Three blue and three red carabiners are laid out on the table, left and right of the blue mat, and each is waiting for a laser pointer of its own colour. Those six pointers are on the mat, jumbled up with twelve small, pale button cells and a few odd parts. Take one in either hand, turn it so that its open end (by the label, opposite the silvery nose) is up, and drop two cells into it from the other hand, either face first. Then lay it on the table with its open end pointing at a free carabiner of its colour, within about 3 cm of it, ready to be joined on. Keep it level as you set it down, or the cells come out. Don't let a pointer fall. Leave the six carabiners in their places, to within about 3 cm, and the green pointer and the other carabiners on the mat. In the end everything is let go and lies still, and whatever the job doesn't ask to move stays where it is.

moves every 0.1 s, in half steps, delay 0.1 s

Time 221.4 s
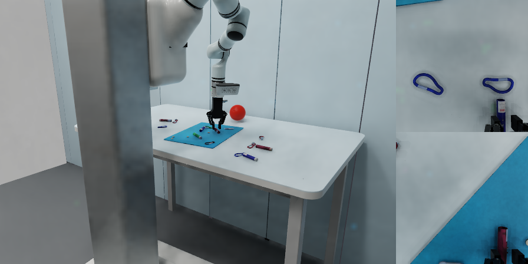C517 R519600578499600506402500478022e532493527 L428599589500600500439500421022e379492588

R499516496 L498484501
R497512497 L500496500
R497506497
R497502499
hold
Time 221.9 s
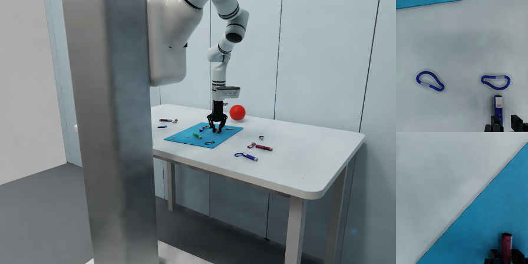C517 R519603577499600506402500478022e531494526 L427596590500600500439500421022e378490589

hold
R496500500
hold
hold
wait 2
R500500500501500502478 L517482489500508500493
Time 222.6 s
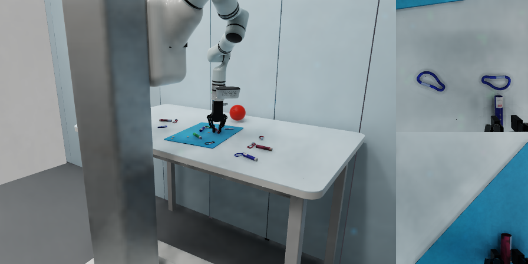C517 R519603577499600506402500478022e532494526 L427596590500600500439500421022e380491589

R500500500501500502478 L534466478500514500493
R502470499503506501489 L570466459500540500500
R502440499508508503489 L590474445500564500500
R509430494523522519489 L613484438500582496500e612540527
R516434487535542533490 L611492438501588497500e625538517
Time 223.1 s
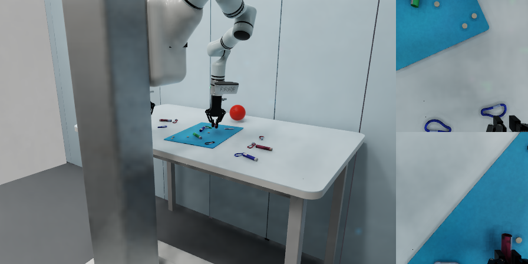C517 R516595577494599512401496484012e540493521 L442590580499600500415499448016e393494594

R522446474529550545490 L611502434499582498500
R520456468520550555490 L611508434499580498500
R517466467507556562490 L596518443499558498500
R514474464496558566490 L581526448499538498500
R508476467490560566490 L549530467500520500500e549526467
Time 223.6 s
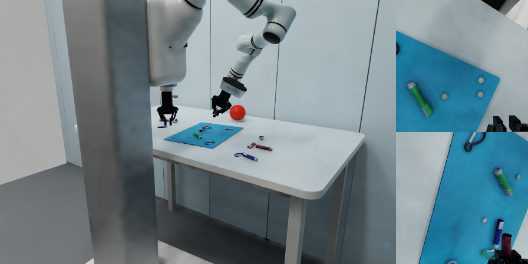C517 R517581573462584540416451523012e558496490 L467592565500600500401500510016e422500595

R508480467484560569490 L526528479e521524472
R504482466482560568490 L508518493
R500484468480562568490 L503506497
R496484469482558569490
R502486471482560569490
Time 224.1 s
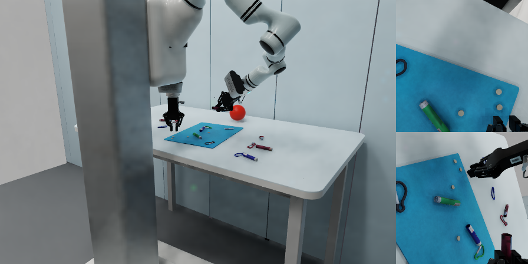C517 R519575567444562555474424560012e553503473 L472597561500600500401500516016e428503591

R500486472482560569490
R500484472484558569490
R499484470489556569490
R502484471491556570490
R501486470494554571490
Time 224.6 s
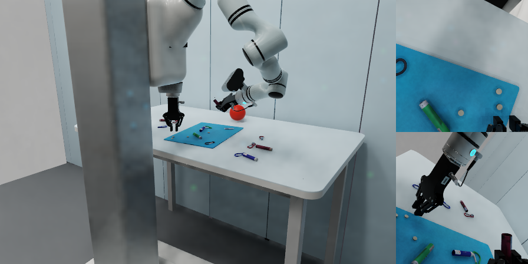C517 R519570560450533580559446560012e537511457 L472597562500600500401500516016e428504591

R503484469500554569490
R503486469502548564490
R501486470506540558490
R502488478506528541490
R500492485505520528490
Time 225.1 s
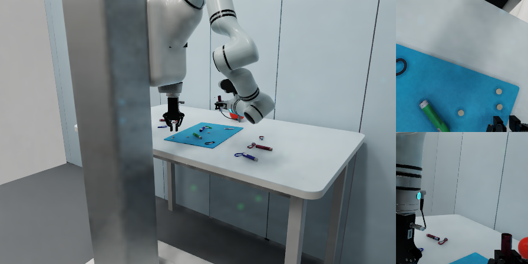C517 R520566553473511596596492527012e519515450 L472597562500600500401500516016e428504591

R503494492503510514490
hold
hold
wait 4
L496514491
L493528483
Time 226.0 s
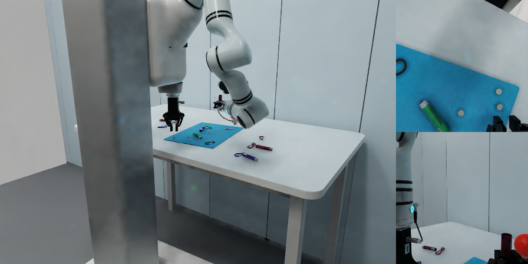C517 R520565552479507597598501521012e515515450 L472597562500600500401500516016e428504591

L493528483
L498522490
L499516496
L497510499
L500504500
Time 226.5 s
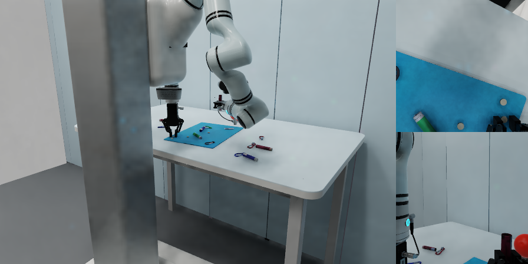C517 R520565552479507597598501521012e515515450 L471603559500600500401500516016e428506588

hold
hold
hold
L499502498500498500485
L499502498500498500485
L499500498500500500493
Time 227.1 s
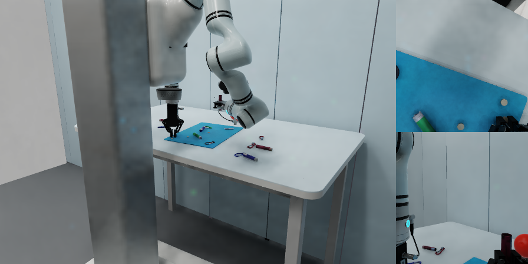C517 R520565552479507597598501521012e515515450 L471603559500600500401500515008e428506588

L498500501500500500493
L498500501500500500493
L507470501
L514440503
L543414511
L561400517
L585398518
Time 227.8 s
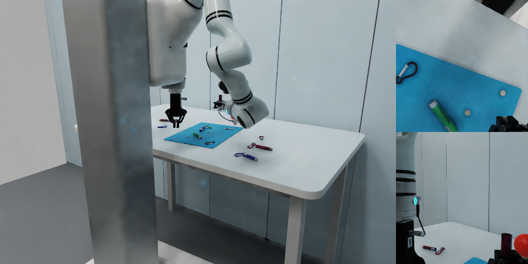C517 R520565552479507597598501521012e515515450 L477590560499600500401499515008e434502590

L590406516
L598414513
L602418507
L608422500
L611424492
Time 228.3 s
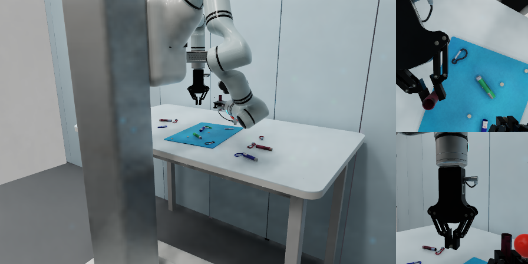C517 R520565552479507597598501521012e515515450 L501567564499600500401500515008e454487588

L597438472
L584450456
L549474450
L520492453
L502500473
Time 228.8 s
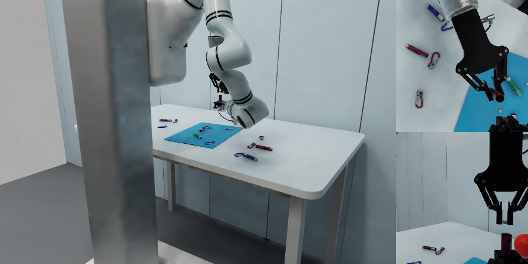C517 R520565552479507597598501521012e515515450 L520556557500600500401500515008e470475575

L501500491
hold
hold
L499504486
L497510471
L497508477
